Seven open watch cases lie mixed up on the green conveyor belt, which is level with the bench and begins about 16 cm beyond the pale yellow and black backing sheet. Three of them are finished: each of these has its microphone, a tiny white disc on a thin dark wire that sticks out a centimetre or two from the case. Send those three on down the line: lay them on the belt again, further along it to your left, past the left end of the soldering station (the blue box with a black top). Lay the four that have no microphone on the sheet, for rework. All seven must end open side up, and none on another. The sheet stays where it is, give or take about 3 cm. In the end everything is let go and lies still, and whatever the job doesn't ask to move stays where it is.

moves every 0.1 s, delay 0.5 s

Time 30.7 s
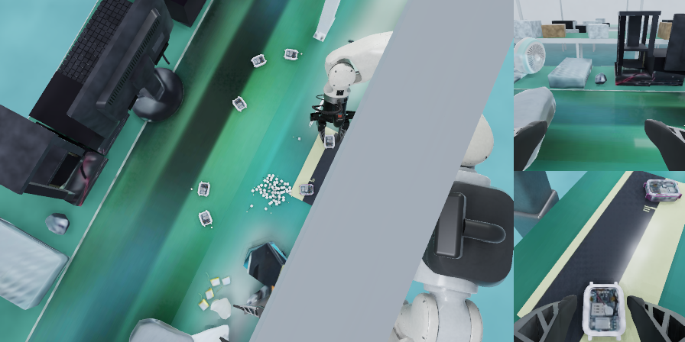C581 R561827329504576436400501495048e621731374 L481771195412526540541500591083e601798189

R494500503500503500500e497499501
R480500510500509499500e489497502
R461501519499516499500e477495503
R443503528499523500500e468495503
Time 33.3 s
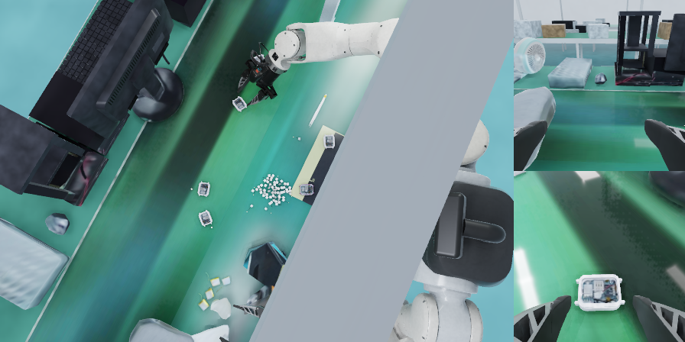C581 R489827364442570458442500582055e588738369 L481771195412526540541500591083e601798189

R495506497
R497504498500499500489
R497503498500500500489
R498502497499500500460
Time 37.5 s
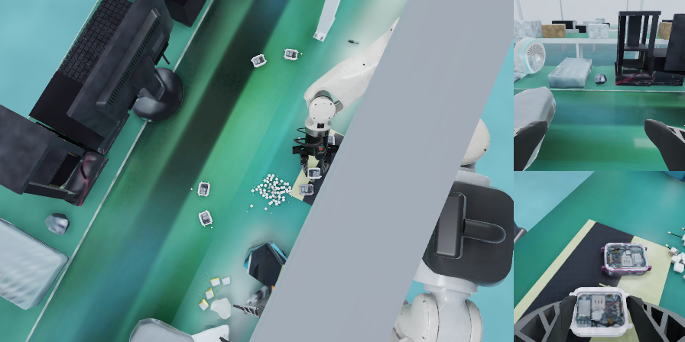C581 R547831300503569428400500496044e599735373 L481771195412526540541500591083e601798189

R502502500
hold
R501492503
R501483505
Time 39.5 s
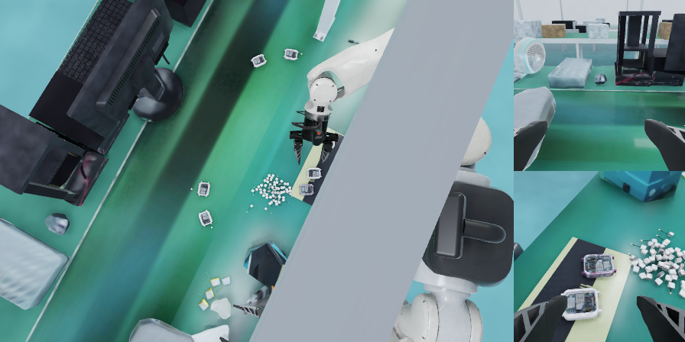C581 R540817307492566425400498509062e609731374 L481771195412526540541500591083e601798189

R467500569496541500500e516499499
R477505578497542498500e516499499
R490509584497541497500e516498498
R505514587498540495500e516499498
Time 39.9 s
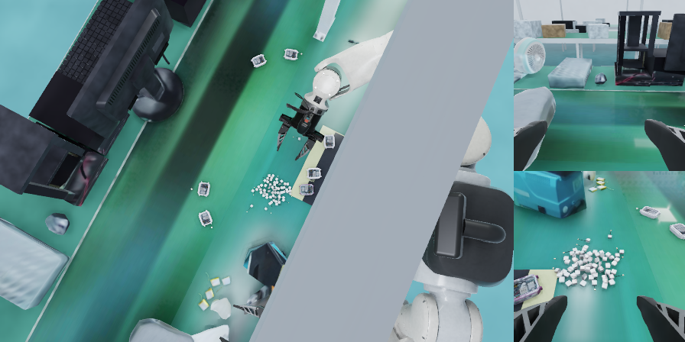C581 R522812316455556430415497552062e613731375 L481771195412526540541500591083e601798189

R519518586499540493500e516499498
R528518579499537492500e515499498
R536518569499533492500e513499498
R541517561500530492500e512499498
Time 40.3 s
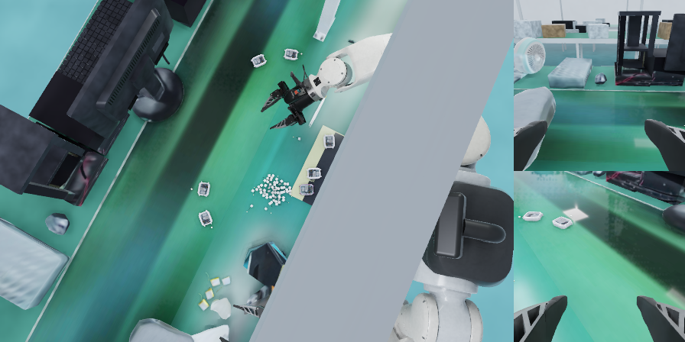C581 R508812345422552466461502592062e620730374 L481771195412526540541500591083e601798189

R543517549500525491500e510499498
R538515537499520492500e508499498
R529510526500514495500e506499499
R518506515500508497500e504500499
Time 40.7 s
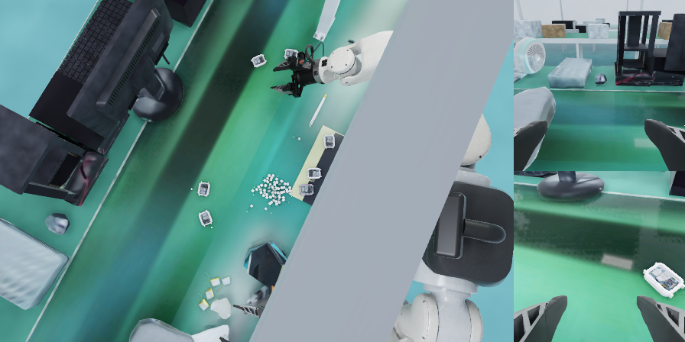C581 R515819380421560512519505598062e626730374 L481771195412526540541500591083e601798189

R508503506500504498500e502500500
R502500503
hold
hold
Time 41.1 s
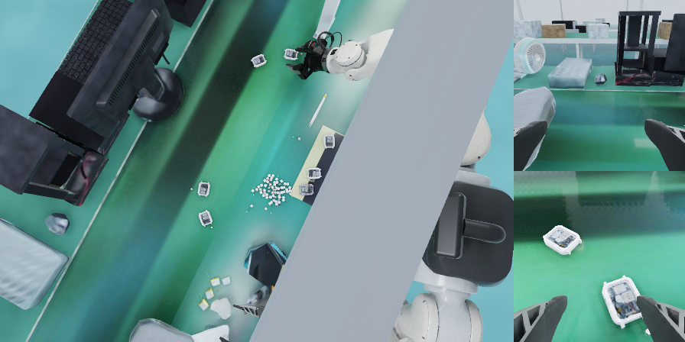C581 R531825399437568536551501586062e630729373 L481771195412526540541500591083e601798189

hold
R497504503
R493508505500499500500
R491510506
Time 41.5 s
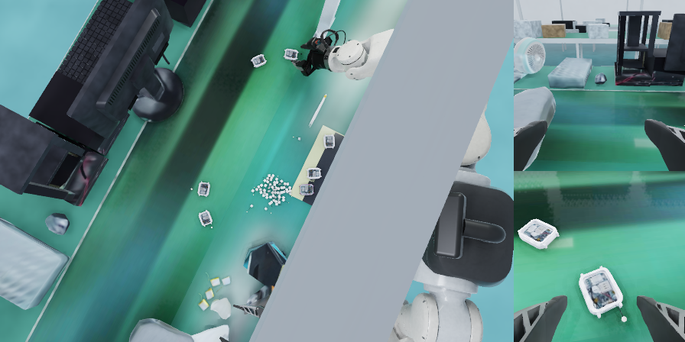C581 R534827402440570540555500583062e630729373 L481771195412526540541500591083e601798189

R492511507
R493511507500499500500
R495507505
R498505505501500500491
R497505503500500500491
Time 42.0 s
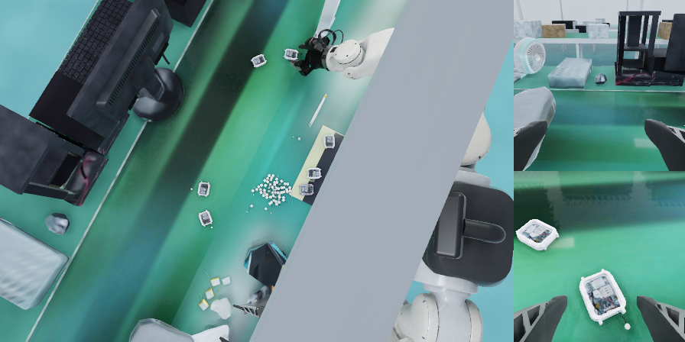C581 R532828403440570539555500584062e628730373 L481771195412526540541500591083e601798189

R498504501500500500460
R500502501500500500460
R501501500500499500460
R501501500500500500460
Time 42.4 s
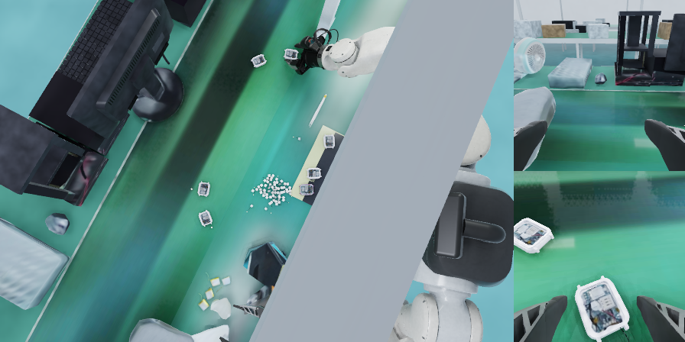C581 R529832405440570539554500584060e622730374 L481771195412526540541500591083e601798189

R501501501500500499460
R500491499
R499482497
R491466487
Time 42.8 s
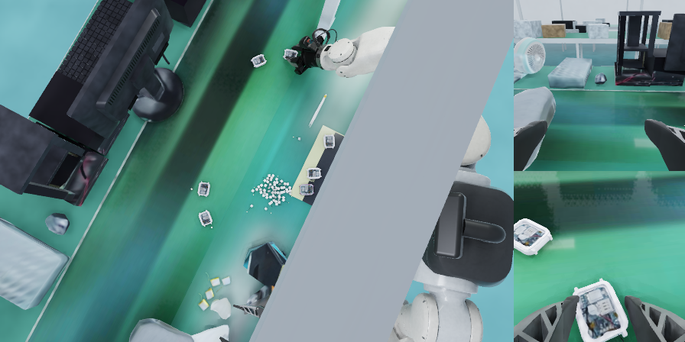C581 R528832406439569539554501584041e621731374 L481771195412526540541500591083e601798189

R486455478
R487469483
R493488494
hold
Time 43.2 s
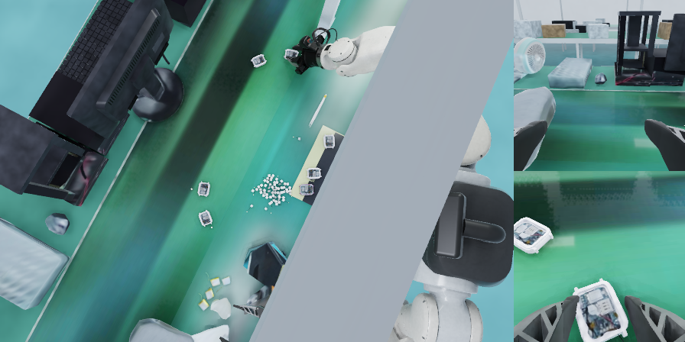C581 R529831405440571538554500584041e623730374 L481771195412526540541500591083e601798189

hold
hold
R496499499e497500501
R486499493502498500490e488500503
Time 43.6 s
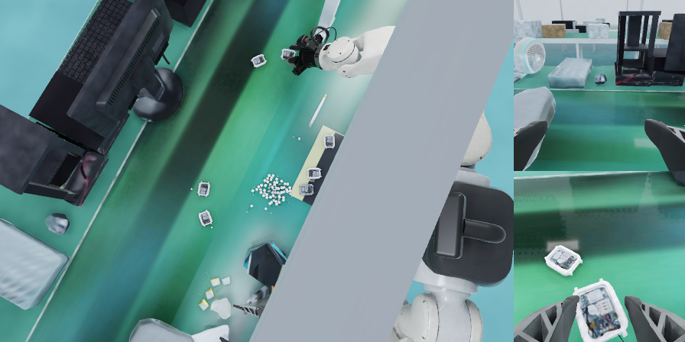C581 R525819399440570538554500584041e629730373 L481771195412526540541500591083e601798189

R472499484504496500490e475501505
R462500475504495500490e464502505
R453502463504494500490e454505503
R448504451504493500490e446508500
R445506438503492500490e442511495
R448509427501493501490e440515489
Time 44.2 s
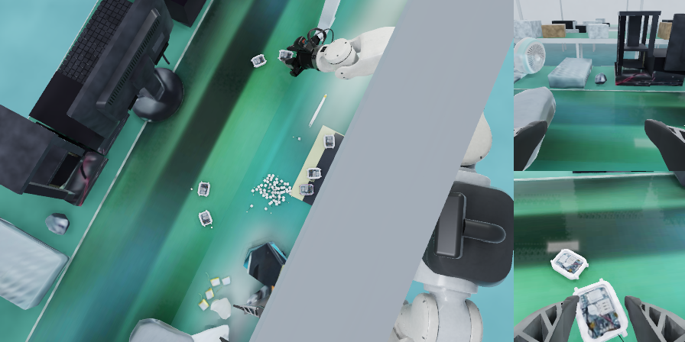C581 R521818397439569539552498585041e625730374 L481771195412526540541500591083e601798189

R454512417499493501490e440518483
R462514411498493500490e444521477
R471514409497494500490e449522473
R481513411496495499490e456522470
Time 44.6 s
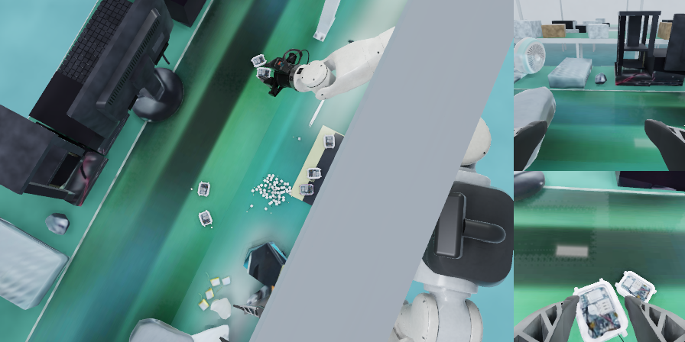C581 R501818380436567537545493589041e606732374 L481771195412526540541500591083e601798189

R489511419495496499490e464521471
R495509431495497499490e472518473
R499508449497498499490e480514479
R500505470e489509487
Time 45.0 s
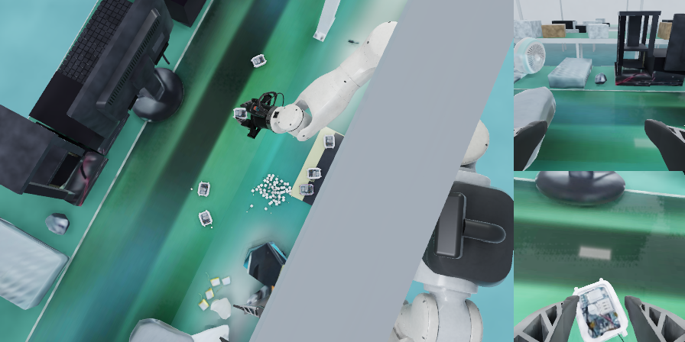C581 R484822345432566531536494593041e582739366 L481771195412526540541500591083e601798189

R501503489e496504495
R500501498
hold
hold
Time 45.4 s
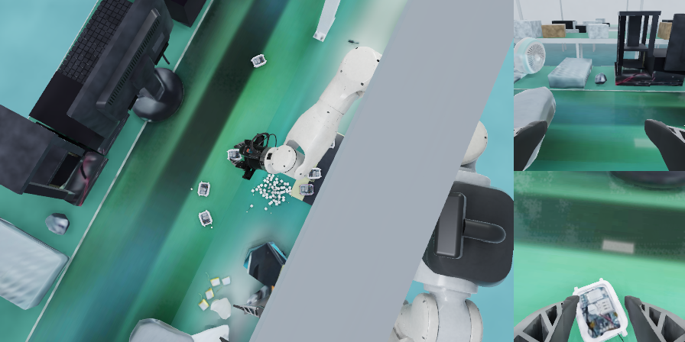C581 R480826313431569523531499595041e568747355 L481771195412526540541500591083e601798189

hold
hold
hold
R500507500
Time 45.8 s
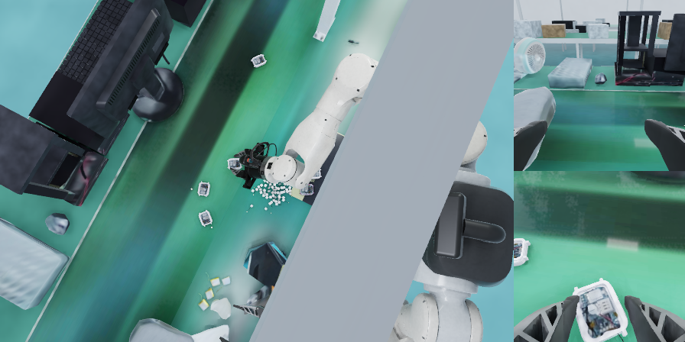C581 R481827308431569522530500595041e566749352 L481771195412526540541500591083e601798189

R500513500
R501515500
R501511500
R501508500
R500504499499500500514
R500502499499500500513
R500501500500499500511
hold
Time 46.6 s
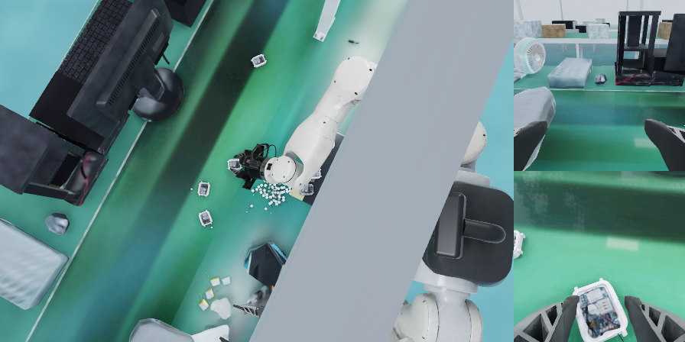C581 R481831308431569522531500595041e566751351 L481771195412526540541500591083e601798189

hold
hold
hold
R502491500
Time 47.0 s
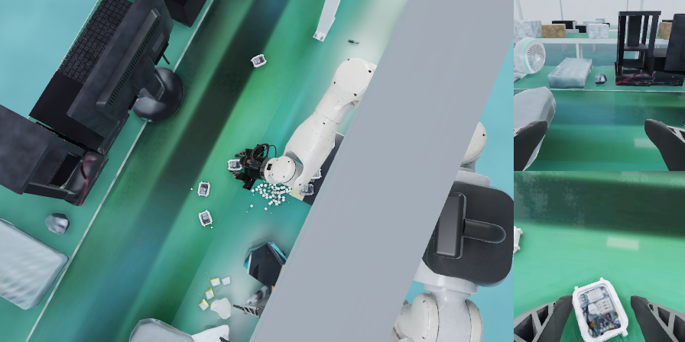C581 R481832308431569522531500595052e566751350 L481771195412526540541500591083e601798189

R504482498
R507468506499500500514
R511460516499500500514
R505473512500501501507
R501491501
R500499498
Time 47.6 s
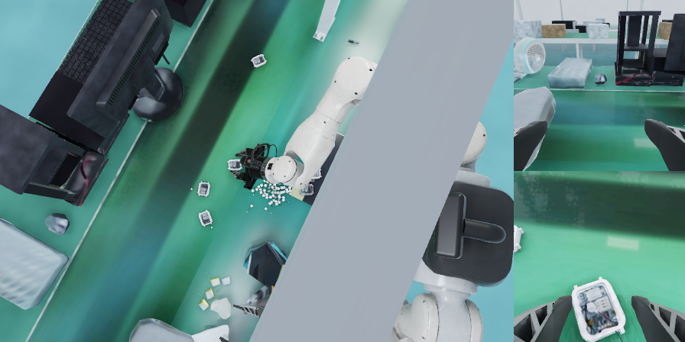C581 R481831308431569522530500595053e566750352 L481771195412526540541500591083e601798189

hold
hold
hold
hold
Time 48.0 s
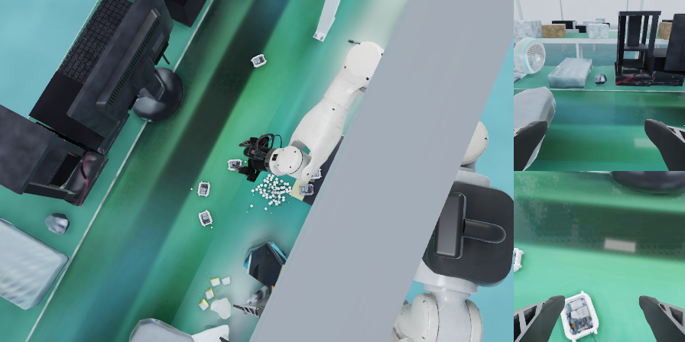C581 R484820313431569522531500595066e571745358 L481771195412526540541500591083e601798189

R499503522499507499500e506501504
R502512582498524499500e520503513
R517521652499543499500e538504523
R517515607501530499500e526503515
R534510613501531499500e528501514
R554507636501539501500e536498516
R542503601503528500500e525497511
R525501546501513500500e511499504
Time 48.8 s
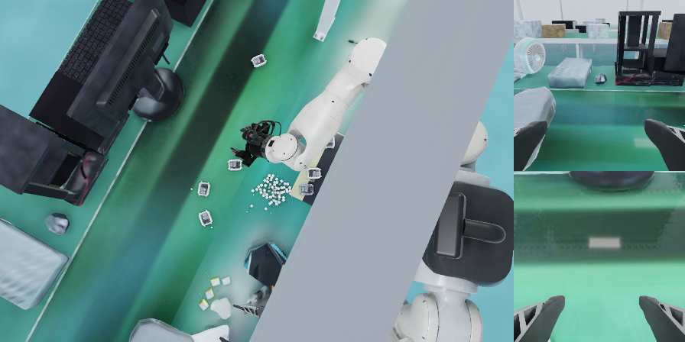C581 R485823335439571536552502585066e575745361 L481771195412526540541500591083e601798189

R512500521500506500500e506500502
R508501513501504500500
hold
hold
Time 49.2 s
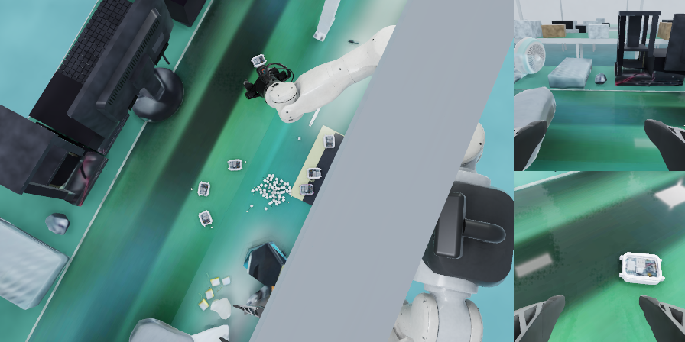C581 R499826386464570562586500550066e588745367 L481771195412526540541500591083e601798189

hold
hold
hold
hold
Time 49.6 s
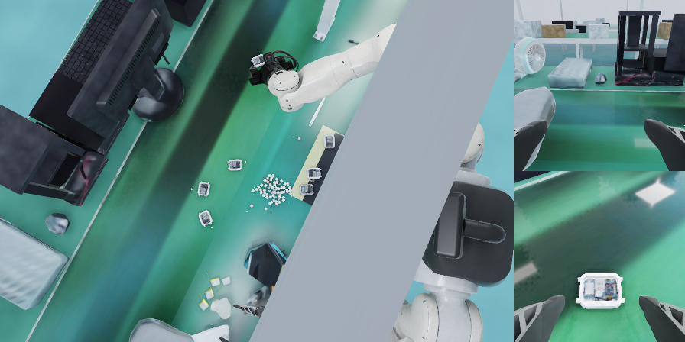C581 R503826394469570565590501543066e590745368 L481771195412526540541500591083e601798189

hold
R498504505
R496508508
R497510509
R497511509
R497511510
R498508507
R499506504500500499489
R499505503500500499489
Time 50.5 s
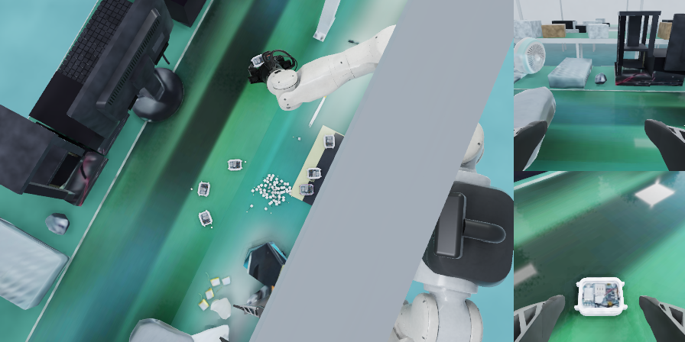C581 R502828396469569565591501542066e589746368 L481771195412526540541500591083e601798189

R500504502500500499460
R501502500500500500460
R500501499499500500460
R500501499499499500460
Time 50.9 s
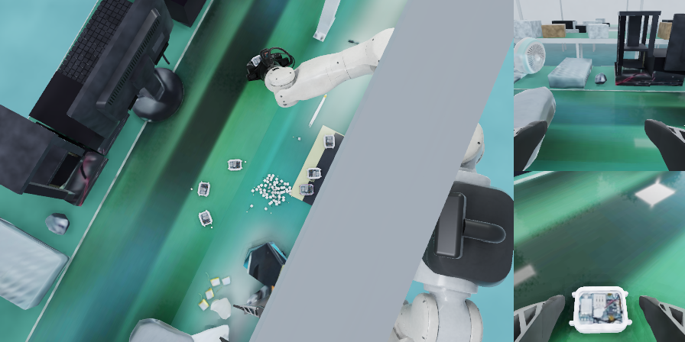C581 R501832400469569565591501542064e588747367 L481771195412526540541500591083e601798189

R500501499499499500460
R501492497
R503482495
R506466487
